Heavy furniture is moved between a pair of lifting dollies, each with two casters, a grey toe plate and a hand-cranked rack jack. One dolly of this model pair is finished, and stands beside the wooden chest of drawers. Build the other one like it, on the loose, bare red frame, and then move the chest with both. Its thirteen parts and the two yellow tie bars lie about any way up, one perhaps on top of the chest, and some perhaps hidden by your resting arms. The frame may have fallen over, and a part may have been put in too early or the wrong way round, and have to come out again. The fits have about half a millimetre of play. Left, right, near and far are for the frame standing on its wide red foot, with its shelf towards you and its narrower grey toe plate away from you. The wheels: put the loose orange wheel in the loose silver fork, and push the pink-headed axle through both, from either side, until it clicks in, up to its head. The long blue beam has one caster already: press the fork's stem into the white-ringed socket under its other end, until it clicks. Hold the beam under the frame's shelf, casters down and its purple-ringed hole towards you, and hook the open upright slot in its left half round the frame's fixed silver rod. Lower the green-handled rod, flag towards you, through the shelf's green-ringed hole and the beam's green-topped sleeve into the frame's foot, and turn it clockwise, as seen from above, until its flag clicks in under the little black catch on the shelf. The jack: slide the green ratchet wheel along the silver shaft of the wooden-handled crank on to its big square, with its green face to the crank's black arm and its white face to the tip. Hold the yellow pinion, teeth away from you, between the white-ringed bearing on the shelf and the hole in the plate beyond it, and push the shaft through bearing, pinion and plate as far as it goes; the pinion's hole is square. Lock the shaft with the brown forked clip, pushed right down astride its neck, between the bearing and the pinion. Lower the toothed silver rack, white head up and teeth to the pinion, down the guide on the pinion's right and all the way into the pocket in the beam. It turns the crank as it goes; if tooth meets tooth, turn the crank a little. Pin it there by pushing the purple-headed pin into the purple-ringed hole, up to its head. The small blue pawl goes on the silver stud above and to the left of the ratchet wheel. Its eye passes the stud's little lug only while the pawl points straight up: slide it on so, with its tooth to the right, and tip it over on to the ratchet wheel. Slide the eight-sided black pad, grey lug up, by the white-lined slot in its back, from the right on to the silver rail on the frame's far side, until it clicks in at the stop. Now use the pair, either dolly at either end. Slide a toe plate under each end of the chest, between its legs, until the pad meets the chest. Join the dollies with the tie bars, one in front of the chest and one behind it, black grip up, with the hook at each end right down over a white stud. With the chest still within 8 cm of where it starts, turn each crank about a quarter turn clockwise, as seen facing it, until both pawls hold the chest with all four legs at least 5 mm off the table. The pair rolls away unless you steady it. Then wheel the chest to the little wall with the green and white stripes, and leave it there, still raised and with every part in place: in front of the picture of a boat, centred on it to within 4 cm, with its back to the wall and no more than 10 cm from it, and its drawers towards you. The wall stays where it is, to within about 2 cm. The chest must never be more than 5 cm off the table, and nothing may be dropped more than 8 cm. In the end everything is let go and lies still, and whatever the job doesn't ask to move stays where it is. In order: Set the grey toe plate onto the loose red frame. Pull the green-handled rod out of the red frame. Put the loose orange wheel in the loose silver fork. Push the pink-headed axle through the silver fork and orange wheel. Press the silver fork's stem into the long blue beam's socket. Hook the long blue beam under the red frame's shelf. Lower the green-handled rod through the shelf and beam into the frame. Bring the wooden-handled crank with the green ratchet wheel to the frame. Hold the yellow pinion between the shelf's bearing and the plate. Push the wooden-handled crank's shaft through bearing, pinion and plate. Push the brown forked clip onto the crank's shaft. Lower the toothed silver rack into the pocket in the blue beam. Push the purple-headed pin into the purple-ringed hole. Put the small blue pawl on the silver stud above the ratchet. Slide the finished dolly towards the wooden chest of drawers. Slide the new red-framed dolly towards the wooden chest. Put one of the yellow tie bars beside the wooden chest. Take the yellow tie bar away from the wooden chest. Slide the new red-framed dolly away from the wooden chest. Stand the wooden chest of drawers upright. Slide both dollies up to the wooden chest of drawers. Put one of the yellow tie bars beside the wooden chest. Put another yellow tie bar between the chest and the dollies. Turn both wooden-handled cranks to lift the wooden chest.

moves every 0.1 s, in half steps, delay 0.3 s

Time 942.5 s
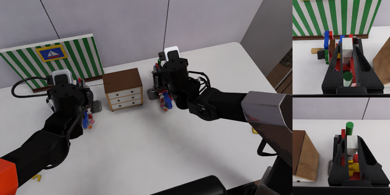C558 R516627358477538590597498525014 L445625337474537589596502527014

R492492498 L512494501
R494492498 L510494501
R494492498 L510494501
R494492498 L510494501
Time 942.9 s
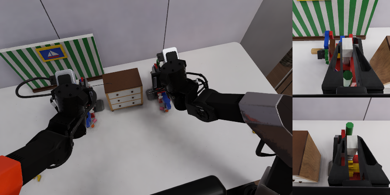C558 R515627358477537590597498525014 L447625338475536590596502527014

R494492498 L510492501
R496492499 L508494500
R498494499 L506494500
R500496500 L502494501
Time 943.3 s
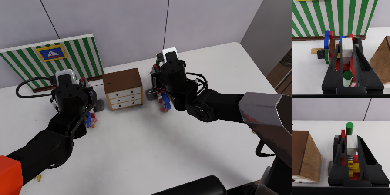C558 R514627358477536590597498526014 L447625338475536590596501526014

L502496501
hold
hold
hold
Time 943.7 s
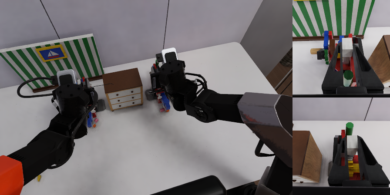C558 R514627358477536590597499526014 L448625338476536590597501525014

hold
R494498500 L508500502
R485498500 L513500506500504500490
R474496496 L523500507
R464496494 L529502509
R461498491 L533502510
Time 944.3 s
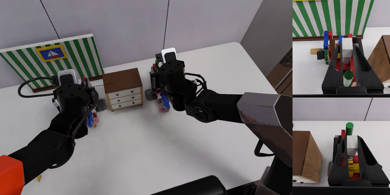C558 R513627358477536590597498525014 L449625338477536591597501524014

R465498492 L529502509
R475498495 L519502506
R480498496 L513502504
R482498497 L512502503
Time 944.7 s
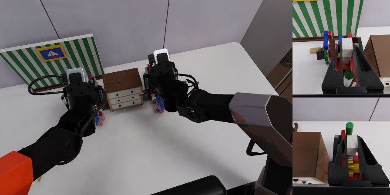C558 R507627356477536590597498525014 L455625340478536591597501523014

R483498495 L513502504
R485498495 L512500503
R485498495 L510500503
R485498495 L510500503
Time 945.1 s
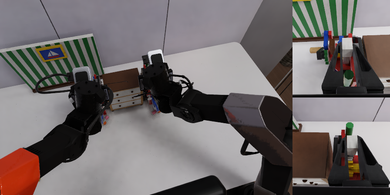C558 R504627356477536591597498525014 L458625341478535591597501523014

R487498496 L508500502
R490498497 L506502500
R492496498 L504500499
R494496498 L504500499
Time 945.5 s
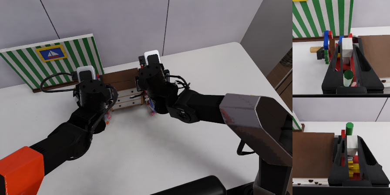C558 R502627355478536591597498525014 L460625342477536591597501524014

R494496498 L504500499
R494496498 L504500499
R494496498 L504500499
R494496498 L504500499
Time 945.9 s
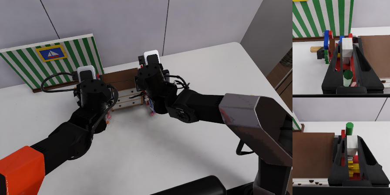C558 R502627355478536591597498524014 L460625342477535591597501524014

R494496498
R494496498
R492498498 L504504499
R492498498 L504510499
R492498498 L504510499
R493496496 L504506499
R498496499 L500502500
R504496501500500500490 L496500499
R504498501 L496500499500500500490
L496502499
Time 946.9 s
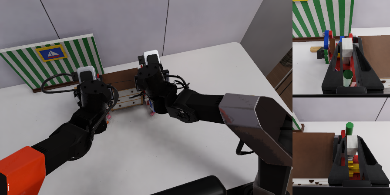C558 R502627355478536591597498524014 L460625341477535591597501524014

L496504499
L496504499
L496504499
L496506501
L498504501
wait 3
R502500501500502500514 L498500499500500500514
R502500501500502500508 L498500499500500500510
R502500501500500500506 L496500499499498502508
R504504499 L490502499
R504506501 L492504500
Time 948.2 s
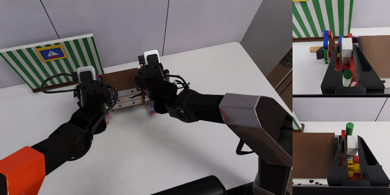C558 R502626356478536591597499524023 L461625342479534592597500522023

R504506501 L494504498
R504506501 L494502498
R504500487 L501498488
R504492472 L508494479
